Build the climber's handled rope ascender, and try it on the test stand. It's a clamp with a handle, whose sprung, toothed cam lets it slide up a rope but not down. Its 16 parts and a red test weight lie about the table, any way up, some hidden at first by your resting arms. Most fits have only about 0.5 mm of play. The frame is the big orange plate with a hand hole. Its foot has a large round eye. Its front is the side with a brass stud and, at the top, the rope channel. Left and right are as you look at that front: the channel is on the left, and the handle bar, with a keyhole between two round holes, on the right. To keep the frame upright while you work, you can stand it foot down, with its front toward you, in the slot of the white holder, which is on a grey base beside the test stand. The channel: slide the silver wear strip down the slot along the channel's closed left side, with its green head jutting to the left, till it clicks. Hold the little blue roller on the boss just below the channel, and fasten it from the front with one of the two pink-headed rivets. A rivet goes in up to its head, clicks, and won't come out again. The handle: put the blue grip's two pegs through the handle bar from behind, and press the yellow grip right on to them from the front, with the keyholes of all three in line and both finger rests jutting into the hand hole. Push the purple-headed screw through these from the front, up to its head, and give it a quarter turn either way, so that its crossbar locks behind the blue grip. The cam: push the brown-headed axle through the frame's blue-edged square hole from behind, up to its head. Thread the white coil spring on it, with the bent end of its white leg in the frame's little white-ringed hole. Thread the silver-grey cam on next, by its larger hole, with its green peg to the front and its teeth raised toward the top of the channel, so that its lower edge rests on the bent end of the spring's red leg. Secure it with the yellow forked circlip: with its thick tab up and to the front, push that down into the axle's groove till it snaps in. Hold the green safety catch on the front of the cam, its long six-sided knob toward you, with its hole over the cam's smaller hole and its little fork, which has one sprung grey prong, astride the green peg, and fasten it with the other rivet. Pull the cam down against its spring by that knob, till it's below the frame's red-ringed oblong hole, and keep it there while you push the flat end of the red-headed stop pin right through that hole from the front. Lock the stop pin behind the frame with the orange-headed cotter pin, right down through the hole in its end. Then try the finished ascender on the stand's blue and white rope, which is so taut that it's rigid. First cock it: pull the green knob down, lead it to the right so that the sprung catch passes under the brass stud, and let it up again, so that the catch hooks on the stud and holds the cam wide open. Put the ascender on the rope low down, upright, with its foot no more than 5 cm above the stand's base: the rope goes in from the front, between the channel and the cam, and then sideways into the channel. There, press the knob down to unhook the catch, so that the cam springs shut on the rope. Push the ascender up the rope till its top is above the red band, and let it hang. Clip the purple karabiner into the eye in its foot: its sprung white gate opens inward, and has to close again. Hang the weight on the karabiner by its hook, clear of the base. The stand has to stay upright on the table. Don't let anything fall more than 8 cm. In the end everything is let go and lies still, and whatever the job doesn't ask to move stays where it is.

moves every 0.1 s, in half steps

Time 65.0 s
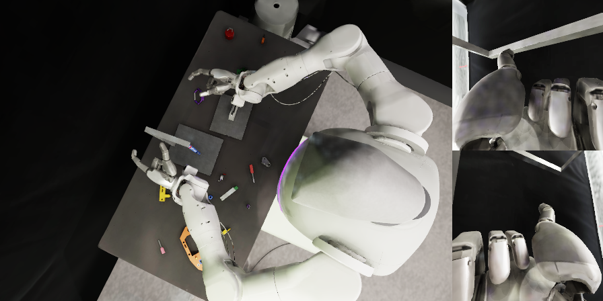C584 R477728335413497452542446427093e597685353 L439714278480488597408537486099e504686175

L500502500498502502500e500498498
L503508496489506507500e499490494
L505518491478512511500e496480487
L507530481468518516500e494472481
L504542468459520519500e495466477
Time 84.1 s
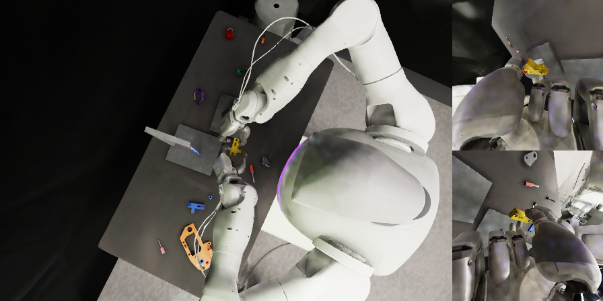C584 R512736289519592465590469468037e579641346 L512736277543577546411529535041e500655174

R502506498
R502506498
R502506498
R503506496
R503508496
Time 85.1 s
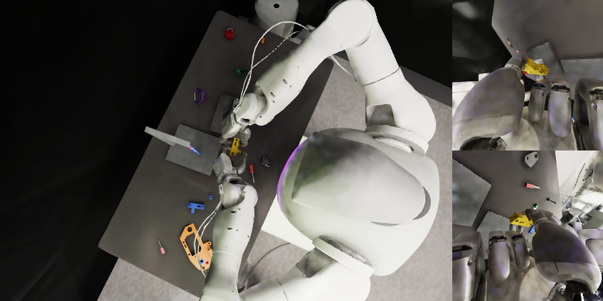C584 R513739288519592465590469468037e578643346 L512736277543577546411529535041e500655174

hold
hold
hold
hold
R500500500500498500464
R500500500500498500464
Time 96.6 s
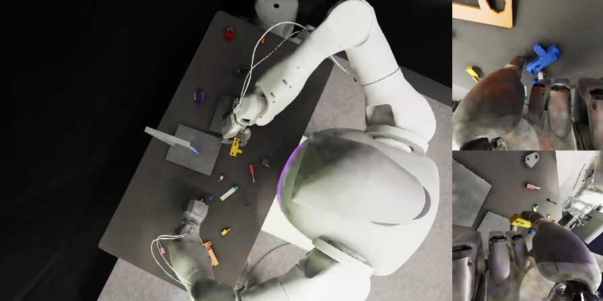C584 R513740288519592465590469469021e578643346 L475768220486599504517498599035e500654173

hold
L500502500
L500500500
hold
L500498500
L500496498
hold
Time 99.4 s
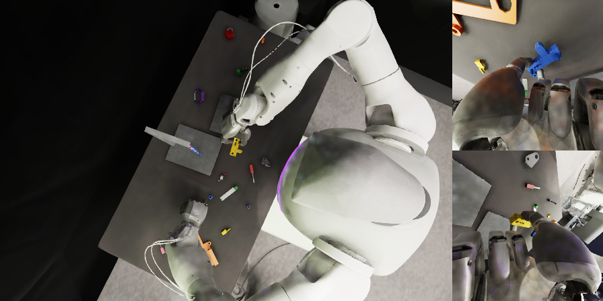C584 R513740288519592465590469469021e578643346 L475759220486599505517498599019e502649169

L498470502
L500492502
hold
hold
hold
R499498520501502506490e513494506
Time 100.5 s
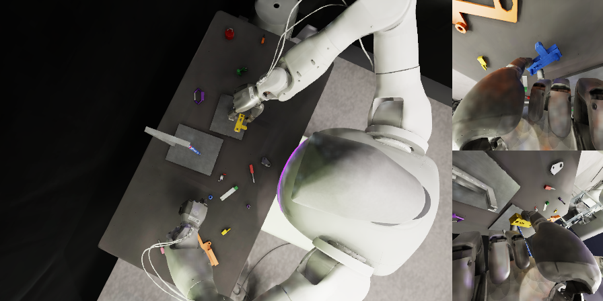C584 R518735311489594467594499466021e598638354 L475756220486599505517498599019e503646168

R510490515499500510490e526498505
hold
hold
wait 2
L507500505503498496490e501504494
L530496520514490488490e507512479
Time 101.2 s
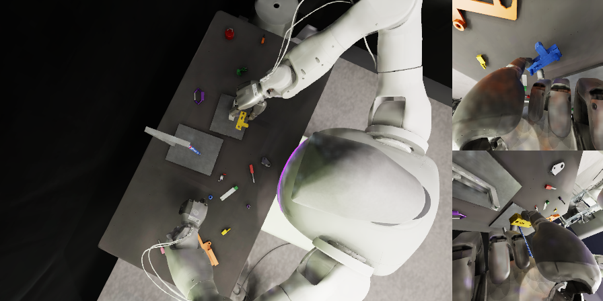C584 R519734312486593467594502466021e601637355 L476756222488599507515495599019e504647166

L560486538525480475490e513522459
L575470556537470465490e524532441
L578446565546462458490e536540426
L572418566552458454490e549542418
L555388560559456453490e562542413
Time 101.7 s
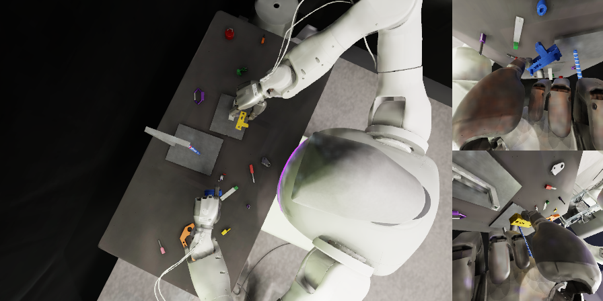C584 R519734312486593467594502466021e601637355 L495741238515587548474457586019e513656149

L533366543561456454490e576540415
L513348522562456458490e587534419
L498344498559458463490e594526428
L489344478557462469490e599518438
L487362462548466476490e595510450
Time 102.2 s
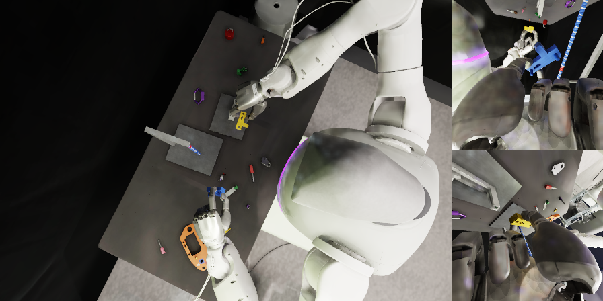C584 R519734312486593467594502466021e601637355 L497704240513545588432439541019e534663131

L488378456541470483490e590504461
L492400457532478488490e574500473
L495428465523484493490e557498483
L497460477513490496490e533498492
L499486492504496499490e512500498
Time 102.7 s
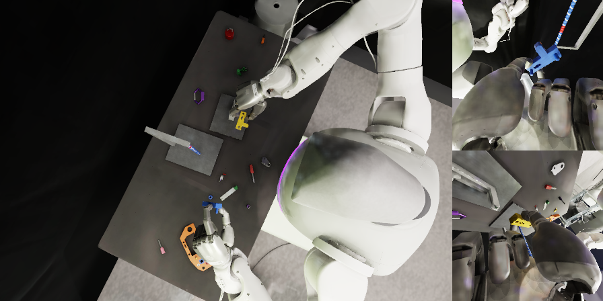C584 R519734312486593467594502466021e601637355 L495680231499519598421440511019e551663124

hold
hold
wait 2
L505516511495506495490e488498502
L519560541478518481490e458492511
L541612572458530468490e424490524
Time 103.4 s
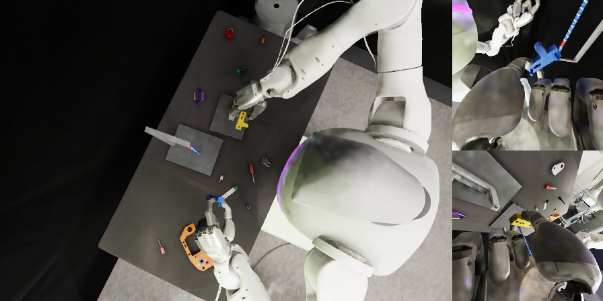C584 R519734312486593467594502466021e601637355 L498689237510530595417450525019e545663126

L571654586440540462490e400496539
L598678580430544463490e392508554
L615680560429544470490e397524565
L612658535436540481490e412532567
L590616520451534491490e436530558
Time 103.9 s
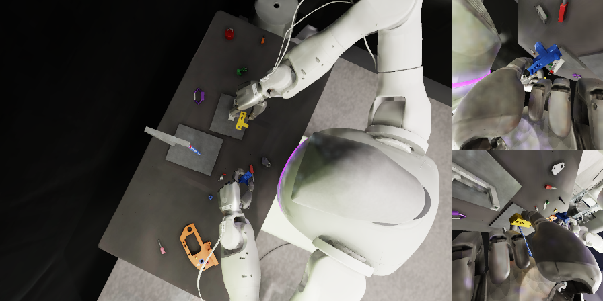C584 R519734312486593467594502466021e601637355 L521730252549568554427499568019e522666139

L559568510470520496490e463524537
L524526503490508499490e486510514
L504504501
hold
hold
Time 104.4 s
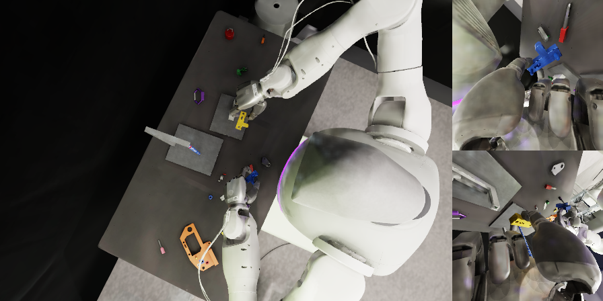C584 R519734312486593467594502466021e601637355 L528738254555573541433509574019e517669144

hold
L498508502496502503490e495502505
L487528510486508512490e483512522
L471550522475514523490e468526544
L457564539467516534490e459538565
L440564559466512544490e457552583
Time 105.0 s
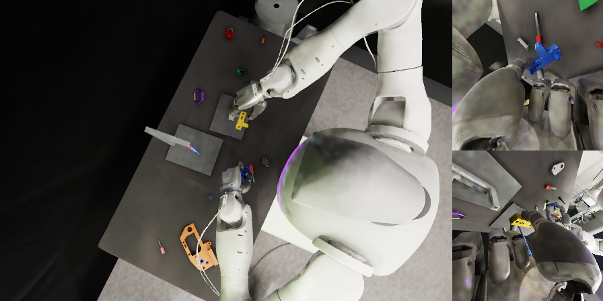C584 R519734312486593467594502466021e601637355 L522748259544587522438511578019e511674153

L424552575467508550490e463562594
L418532588473502551490e475566600
L417510592477492549490e489568599
L426494587482486546490e502564595
L440486571487484539490e510554580
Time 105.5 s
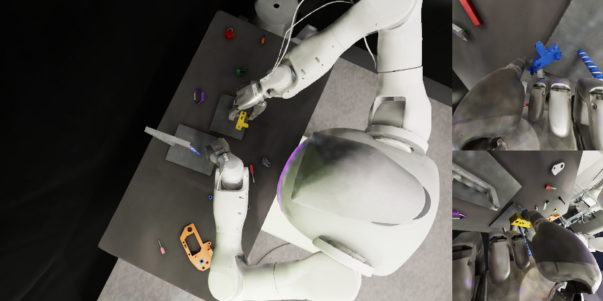C584 R519734312486593467594502466021e601637355 L498755283494600496431499572019e506692180

L457482551492486527490e512542560
L478488529496492514490e509524536
L492496511e504510515
hold
hold
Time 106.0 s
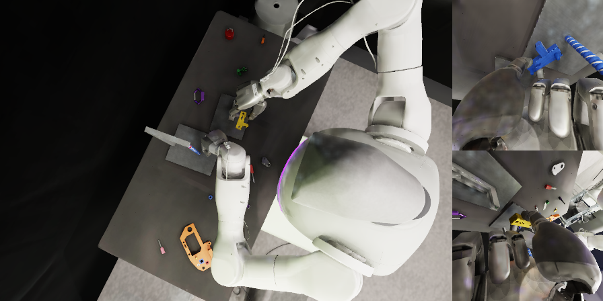C584 R519734312486593467594502466021e601637355 L493752288485599493428494569019e508697187

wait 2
L500510498
L500518498
L502518500
L502514500e516526500
L502514500e520530499
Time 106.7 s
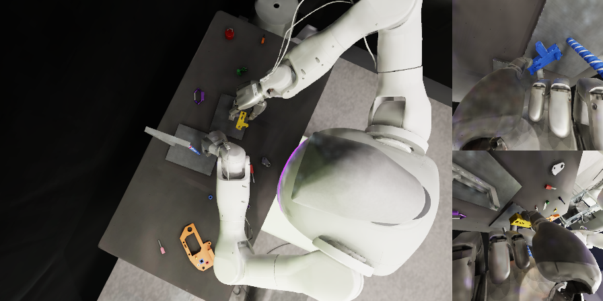C584 R519734312486593467594502466021e601637355 L493756288484599493428493569019e510700187

L504516499
L502512500
L500510500
L500510500e516522500
L500508500e520526501
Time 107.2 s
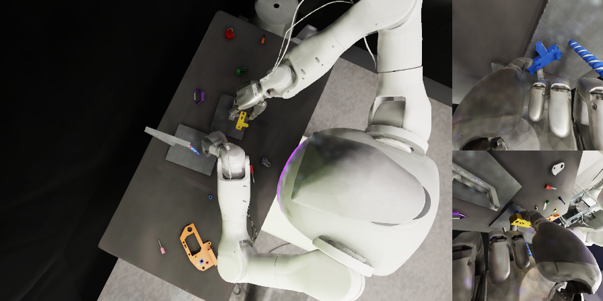C584 R519734312486593467594502466021e601637355 L493759288485599493428493569019e512704187

L504508501
L502506500
L500508500
L500508500
L502506500e512514502
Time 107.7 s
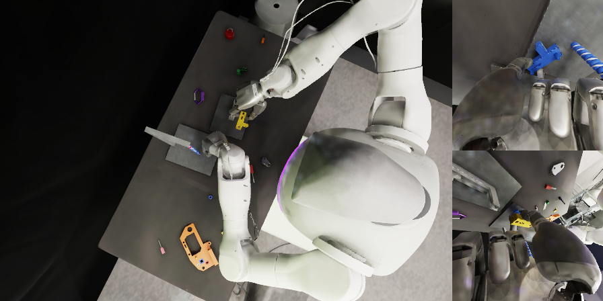C584 R519734312486593467594502466021e601637355 L493761288485599493427494569019e514705187

L502508500e512514502
L502510500
L500506500
L502506500
L502508500
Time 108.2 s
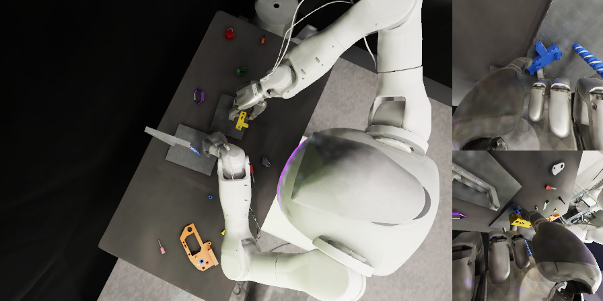C584 R519734312486593467594502466021e601637355 L493763288485599493427494568019e515707187

L502506500
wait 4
L500502500
L500504500
L500504500
L500504500
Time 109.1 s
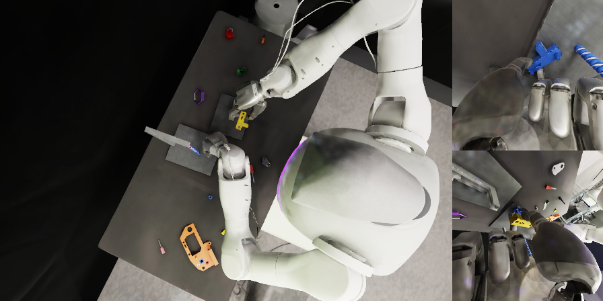C584 R519734312486593467594502466021e601637355 L494764288485599493427494569019e515707187

L500504500
L500504500
L500504502
L500504502
L500504500
